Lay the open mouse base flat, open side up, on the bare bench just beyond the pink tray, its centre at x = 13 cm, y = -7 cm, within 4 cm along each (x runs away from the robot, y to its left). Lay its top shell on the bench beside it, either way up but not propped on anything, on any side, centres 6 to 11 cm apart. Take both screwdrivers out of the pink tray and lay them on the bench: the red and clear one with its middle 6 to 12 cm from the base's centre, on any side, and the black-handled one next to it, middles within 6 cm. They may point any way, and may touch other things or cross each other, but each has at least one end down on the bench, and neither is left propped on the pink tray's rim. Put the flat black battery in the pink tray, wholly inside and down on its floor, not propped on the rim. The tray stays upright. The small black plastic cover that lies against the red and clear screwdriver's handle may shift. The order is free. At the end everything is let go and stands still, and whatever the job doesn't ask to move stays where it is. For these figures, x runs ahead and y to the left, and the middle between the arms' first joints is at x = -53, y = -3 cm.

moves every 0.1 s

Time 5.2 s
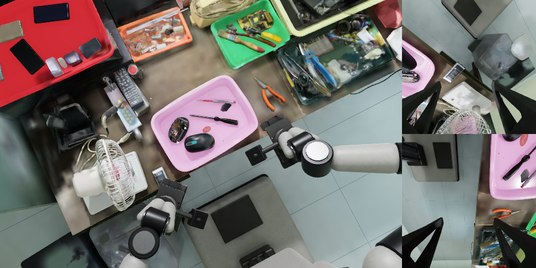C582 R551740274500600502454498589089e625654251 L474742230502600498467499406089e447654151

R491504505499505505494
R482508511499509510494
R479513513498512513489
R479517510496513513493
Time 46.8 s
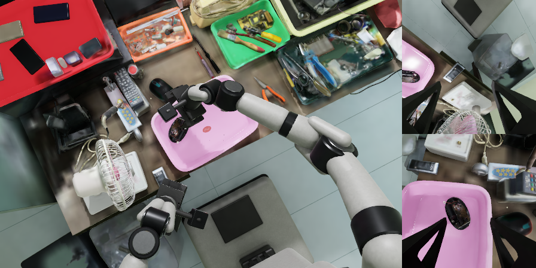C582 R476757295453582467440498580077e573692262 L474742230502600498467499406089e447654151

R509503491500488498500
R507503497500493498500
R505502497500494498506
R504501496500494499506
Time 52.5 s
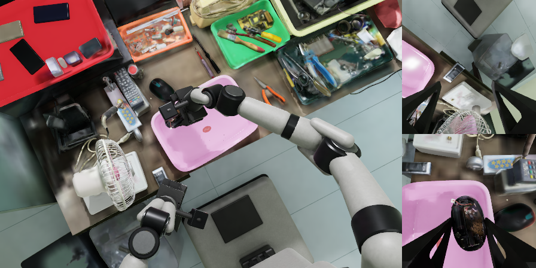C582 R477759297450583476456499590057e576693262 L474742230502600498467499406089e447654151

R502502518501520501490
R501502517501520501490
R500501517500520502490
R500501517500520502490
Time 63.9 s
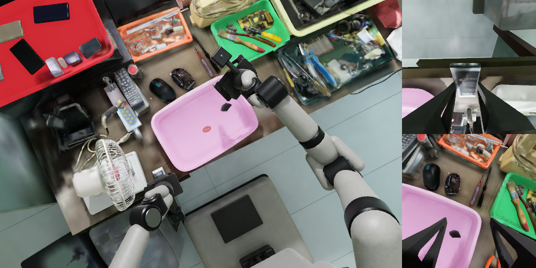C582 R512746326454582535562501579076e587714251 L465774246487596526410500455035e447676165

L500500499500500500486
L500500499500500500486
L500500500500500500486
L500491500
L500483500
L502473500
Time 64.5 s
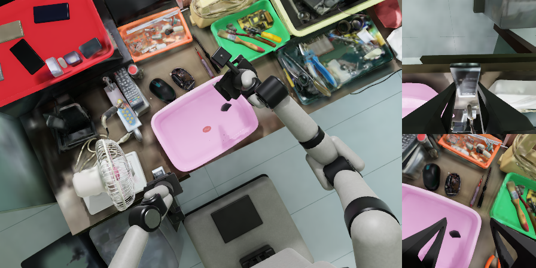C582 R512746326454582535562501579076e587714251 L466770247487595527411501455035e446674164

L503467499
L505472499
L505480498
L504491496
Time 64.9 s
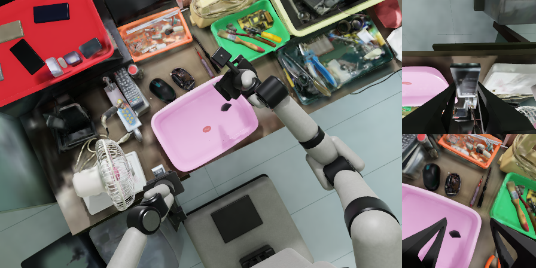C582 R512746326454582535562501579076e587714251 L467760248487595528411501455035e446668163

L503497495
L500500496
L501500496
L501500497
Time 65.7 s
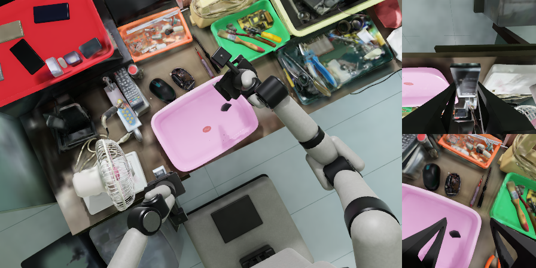C582 R512746326454582535562501579076e587714251 L468760247487595527411500455035e446668163

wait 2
L505500509
L510500519
L517500531
L517499535
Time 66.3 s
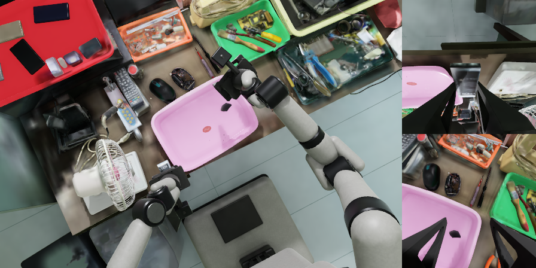C582 R512746326454582535562501579076e587714251 L472761253486596525411499455035e447672168

L517498536
L518498534
L518498535
L518498535
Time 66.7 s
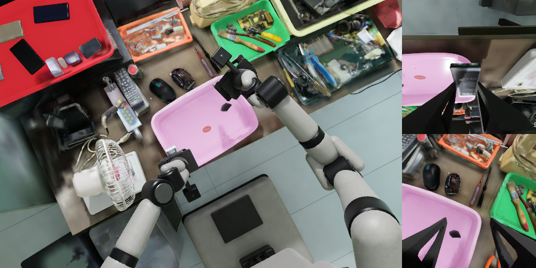C582 R512746326454582535562501579076e587714251 L478761265486596525411499455035e449678178

L519498535
L519498535
L518505532
L515511527
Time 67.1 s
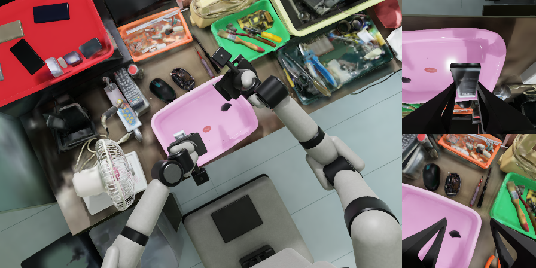C582 R512746326454582535562501579076e587714251 L484762276487596526411500455035e453684188

L510509518
L505512510
L501513507
L501515505
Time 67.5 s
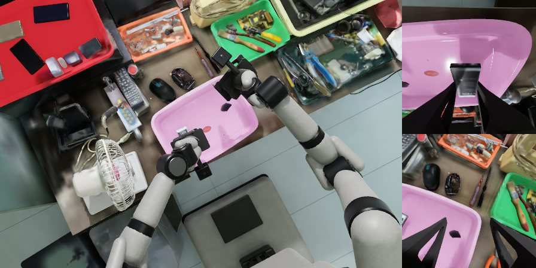C582 R512746326454582535562501579076e587714251 L485767279486596525411499455035e456687192

L503512505
L503506505
L502505504
L501506504
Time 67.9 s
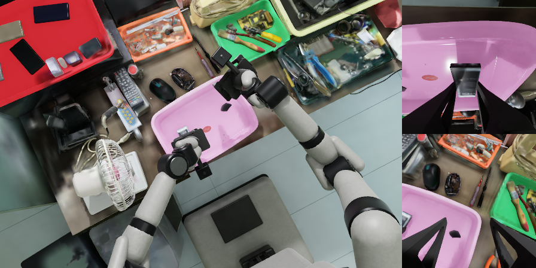C582 R512746326454582535562501579076e587714251 L485769279486596525411499455035e457689192

L502507504
L503506504
L503505504
L502506504
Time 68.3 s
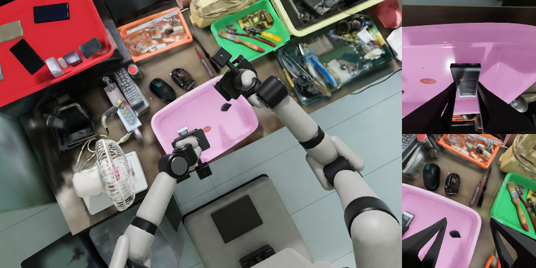C582 R512746326454582535562501579076e587714251 L485772279486596525411499455035e457690192

L501505503
L502503503
L502502504
L502501504501500500514
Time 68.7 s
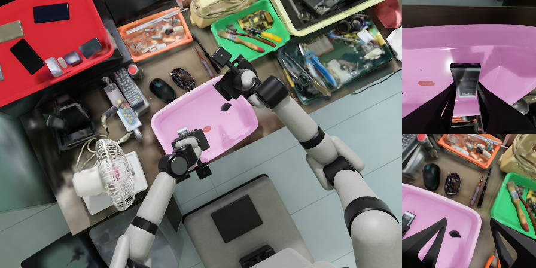C582 R512746326454582535562501579076e587714251 L485772279486596525411499455035e458690192

L502501503501500500514
L502501503501500500511
L502501503
L501501502
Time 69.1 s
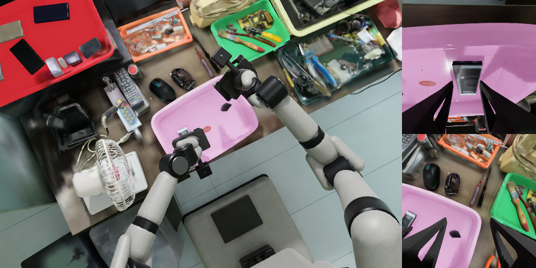C582 R512746326454582535562501579076e587714251 L486773280486596526410499456047e458691193

L501500501
L500500501
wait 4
L501487499
L502475497
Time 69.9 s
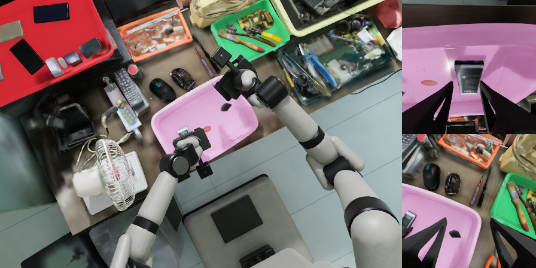C582 R512746326454582535562501579076e587714251 L487771280487596526410500456047e457690192

L503460491500500500513
L499453487500499501513
L499458479499499501519
L499466474499499501513
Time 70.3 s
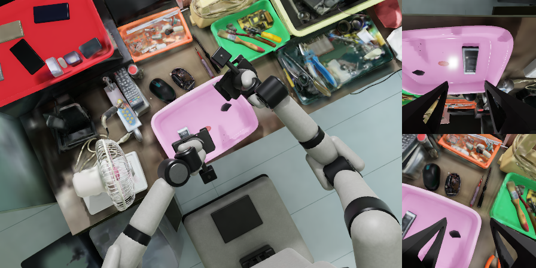C582 R512746326454582535562501579076e587714251 L489754276488595528410501456067e452681188

L500474473498500501515
L499479476498500501509
L498488486499499501505
L497496493
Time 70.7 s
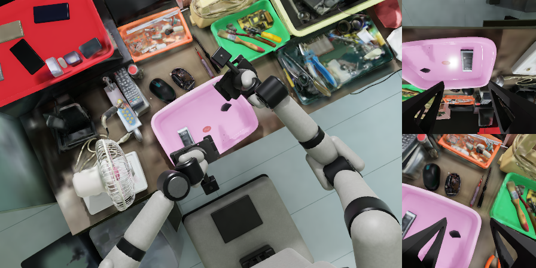C582 R512746326454582535562501579076e587714251 L490746270488595528410501456078e449676182

L498501495
L498501495
L498501495
L498500496
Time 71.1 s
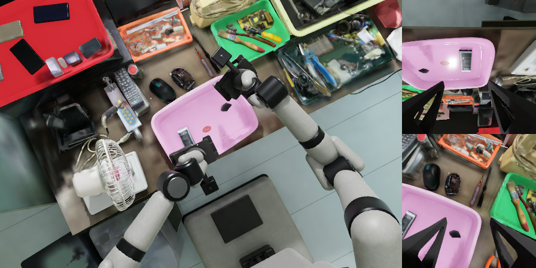C582 R512746326454582535562501579076e587714251 L489747269487595527411500455078e449675182

L499500497
hold
hold
hold
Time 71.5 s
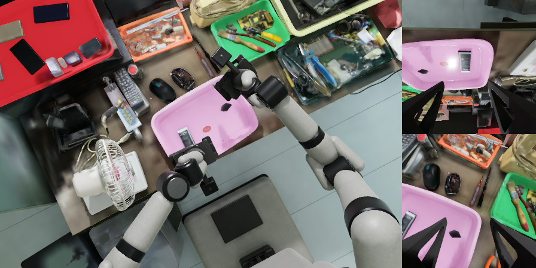C582 R512746326454582535562501579076e587714251 L489747268487596526411500455078e449675182

hold
hold
hold
hold
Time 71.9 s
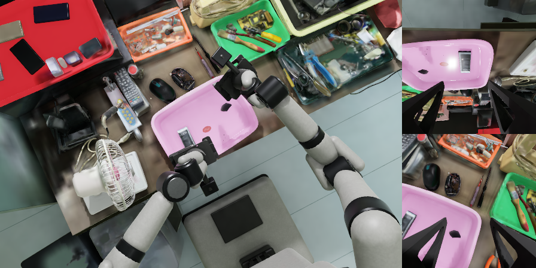C582 R512746326454582535562501579076e587714251 L489747268487596526411500455078e449675182

hold
hold
hold
hold
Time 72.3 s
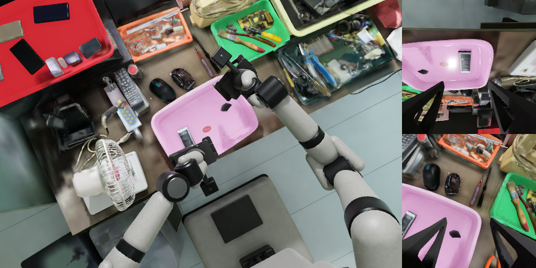C582 R512746326454582535562501579076e587714251 L489747268487596526411500455078e449675182

done
